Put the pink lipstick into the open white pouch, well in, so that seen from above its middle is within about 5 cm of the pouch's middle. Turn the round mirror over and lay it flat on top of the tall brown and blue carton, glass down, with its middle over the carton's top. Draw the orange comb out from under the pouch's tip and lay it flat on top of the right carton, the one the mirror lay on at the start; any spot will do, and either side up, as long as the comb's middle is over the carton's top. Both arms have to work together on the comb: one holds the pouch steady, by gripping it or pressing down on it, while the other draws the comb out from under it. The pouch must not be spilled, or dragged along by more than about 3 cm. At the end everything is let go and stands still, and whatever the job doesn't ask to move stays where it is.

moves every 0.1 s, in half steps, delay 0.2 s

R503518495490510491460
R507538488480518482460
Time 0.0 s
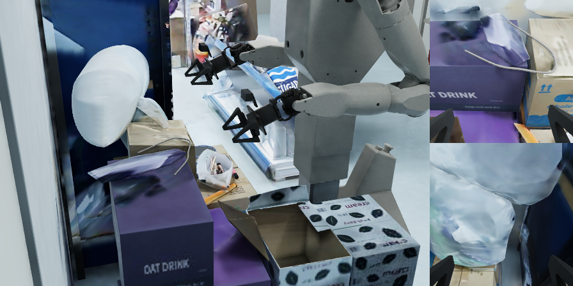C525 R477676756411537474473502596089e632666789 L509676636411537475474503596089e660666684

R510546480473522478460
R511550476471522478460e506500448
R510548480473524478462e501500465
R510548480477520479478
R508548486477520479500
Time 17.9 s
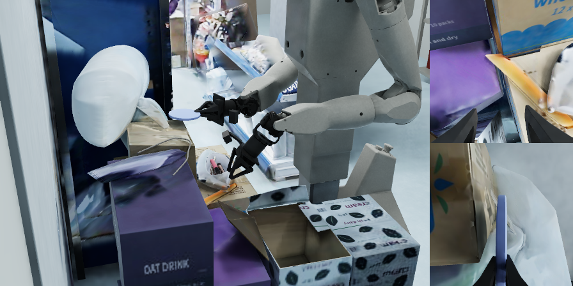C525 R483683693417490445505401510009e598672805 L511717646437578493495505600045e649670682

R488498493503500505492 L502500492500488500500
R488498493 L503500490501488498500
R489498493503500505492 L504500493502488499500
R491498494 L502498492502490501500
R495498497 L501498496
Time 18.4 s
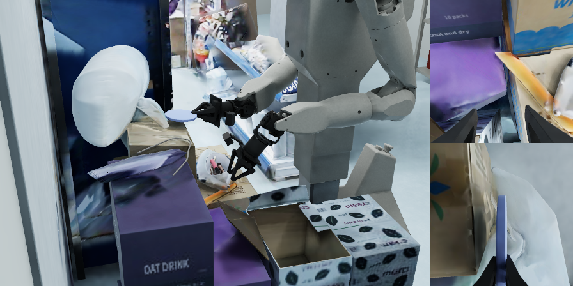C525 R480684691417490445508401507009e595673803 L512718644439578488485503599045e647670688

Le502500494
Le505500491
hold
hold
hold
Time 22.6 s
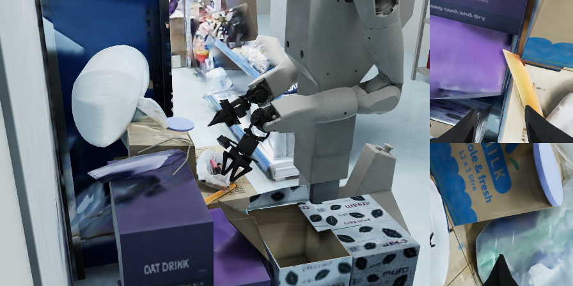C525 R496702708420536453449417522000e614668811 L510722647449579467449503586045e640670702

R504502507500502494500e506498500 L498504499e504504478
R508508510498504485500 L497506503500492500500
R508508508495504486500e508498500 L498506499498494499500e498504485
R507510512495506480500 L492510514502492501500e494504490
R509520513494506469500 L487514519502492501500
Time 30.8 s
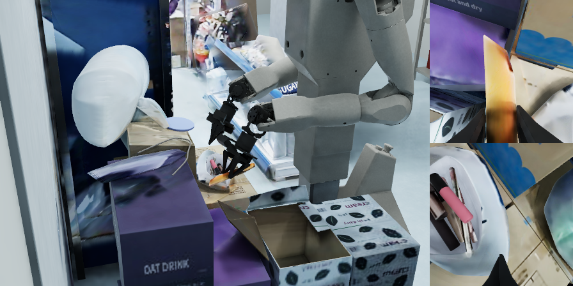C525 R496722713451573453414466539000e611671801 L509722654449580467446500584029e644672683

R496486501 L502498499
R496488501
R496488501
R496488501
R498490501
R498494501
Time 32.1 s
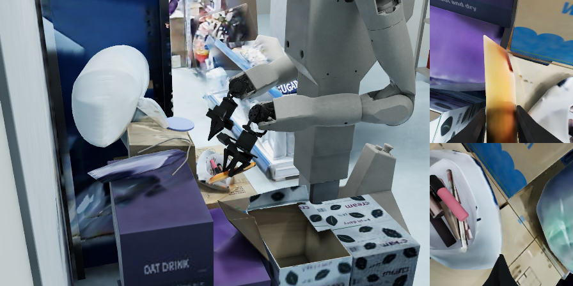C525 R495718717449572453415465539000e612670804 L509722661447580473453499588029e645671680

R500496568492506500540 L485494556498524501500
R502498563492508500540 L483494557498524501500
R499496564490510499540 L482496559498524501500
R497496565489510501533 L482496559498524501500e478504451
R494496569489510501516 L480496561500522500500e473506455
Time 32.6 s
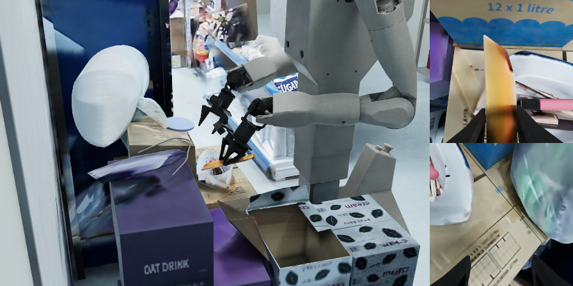C525 R493717736446569452418468547074e618666812 L505721679441579485474499596029e645672674

R495496565490510499505 L479498554498520499500
R495496565489512501500 L476498550496516501500
R495494565489512501500 L474498566498516501500
R496498567490510499500 L475500572500516500500e457508489
R495498565490510499500 L472498567499516502500e454508486
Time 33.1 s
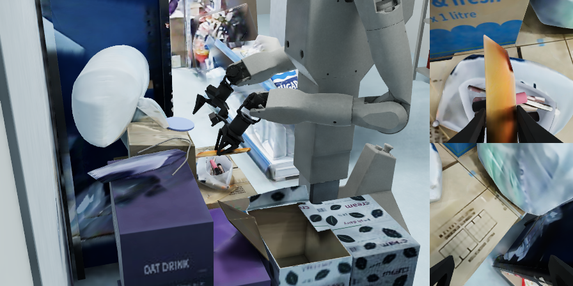C525 R490715755440564453424471558089e624663816 L502720695439579495492500600029e638673668

R493496564487512501500 L467494562499516502500
R495494565487512501500 L469496554498514501500
R498498564488512499500e515488512 L471500561499514502500
R501480552492508500500e512486518 L472498575501516502500e448506494
R501462544496504501500 L472498575499518502500e442504493
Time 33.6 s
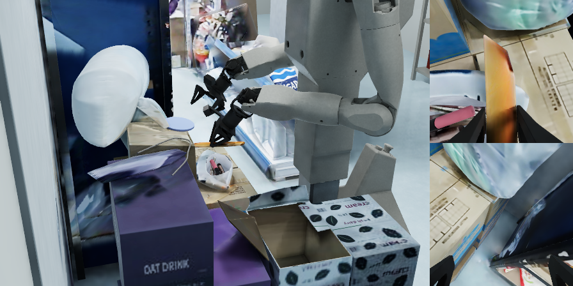C525 R487712772434558453431477568089e628660818 L496721712439579504506500600029e628675667

R500450539496504501500 L467498562499516502500
R500444523 L464514548497512503500
R504448509 L469530554499510502500
R506458502 L477532556500508500500
R504480499 L479540538e457500505
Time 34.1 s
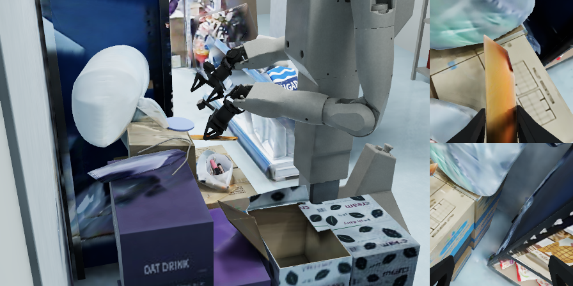C525 R487701782432557454433478571089e631657821 L491724730440579512520500598029e617675668

R502496501 L480554528e458498501
L482550514
L479548501
L485552510
L490544514
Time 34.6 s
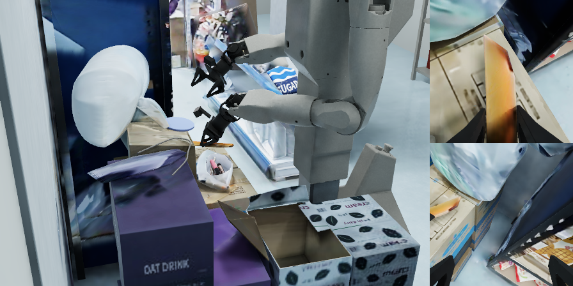C525 R487698782432556453433478571089e632657822 L488737736441579513521500598029e610675670

L493536511
L493518502499500502518
L493502502501500502518
L494502498500500500511
L495502495
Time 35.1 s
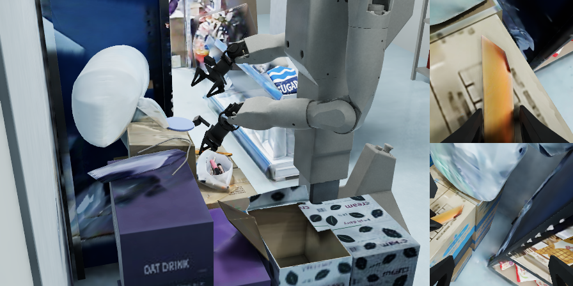C525 R487698781432556453433478571089e632656822 L488744740440579515523499597045e608675671

L495500497
L495500497
L497480495
L501460496
L504436499499500502540
L510424503501500502540
L514448504502500501530
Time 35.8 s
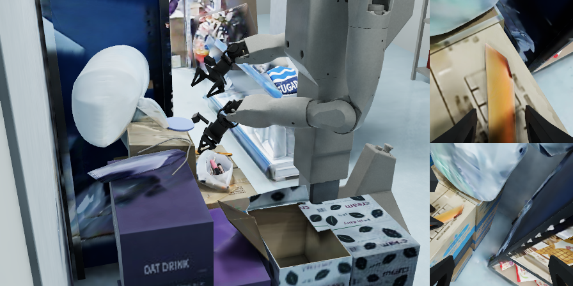C525 R487698781432556453433478571089e632656822 L486737738440579513522501598060e608675671

L515458500502500499511
Re501506490 L515460498e505500481
Re501506488 L514458493e504498476
L509464496
L505474497
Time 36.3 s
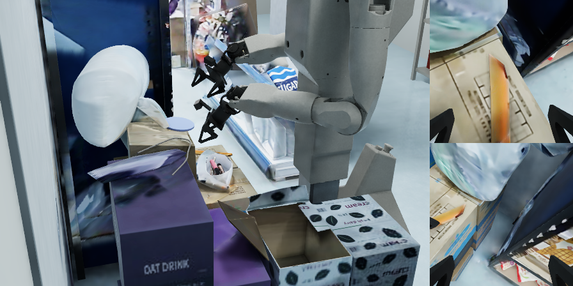C525 R488698781432557453433479571089e632657822 L490725738441579514522498598089e611675669

L504478499
L506482500e494498482
L508484500e493498480
L506484500
L500480494
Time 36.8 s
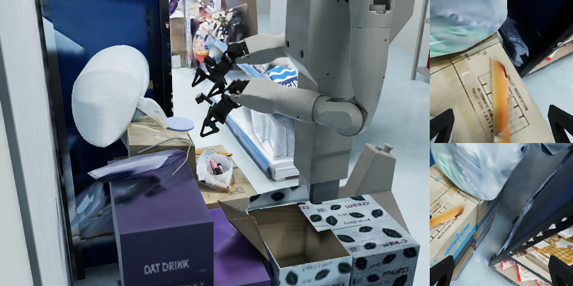C525 R488698781432557453433478571089e632657821 L492721738441580515522498597089e611675667

L502480499
L504484499
L502490501e495498488
L502498499e495498488
hold
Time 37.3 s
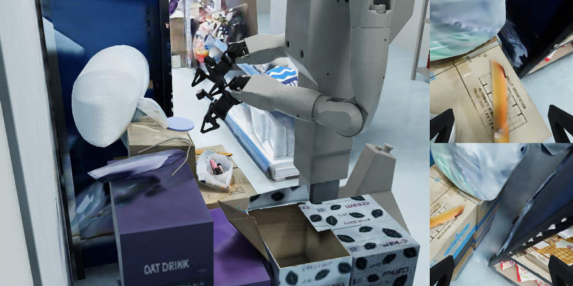C525 R488698781432557453433478571089e632657821 L492717737440579514521499598089e611675665

hold
hold
hold
hold
hold
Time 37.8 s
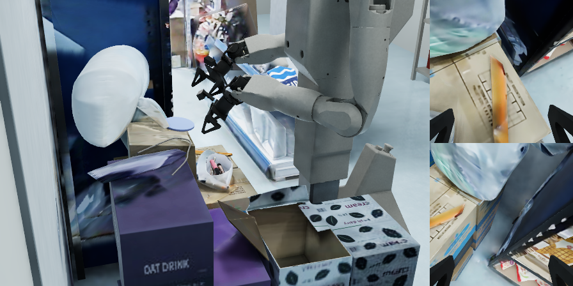C525 R488698781432557453433478571089e632657821 L492717737441579514522499598089e611675664

hold
hold
hold
hold
hold
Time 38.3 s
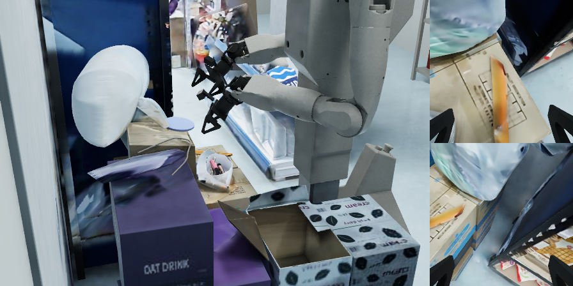C525 R488698781432557453433478571089e632657821 L492717737441579514522499598089e611675664

hold
hold
hold
hold
hold
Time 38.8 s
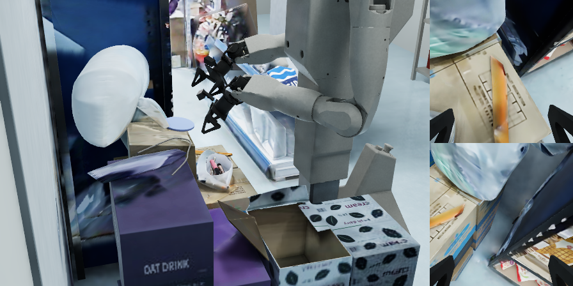C525 R488698781432557453433478571089e632657821 L492717737441579514522499598089e611675664

done
